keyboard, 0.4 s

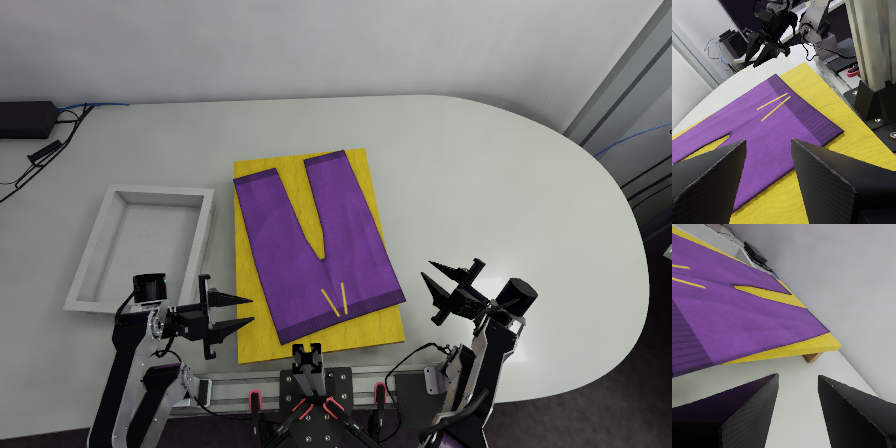R 213 851 332, -63 24 74, 50 -60 62, 31. L -174 823 231, 92 31 25, 6 52 -85, 36. Camera 1004, 1 89 46, 100 -1 0

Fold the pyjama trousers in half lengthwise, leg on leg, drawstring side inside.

R> d12 r44 w22 L> d5 r24 w22 k1 q4
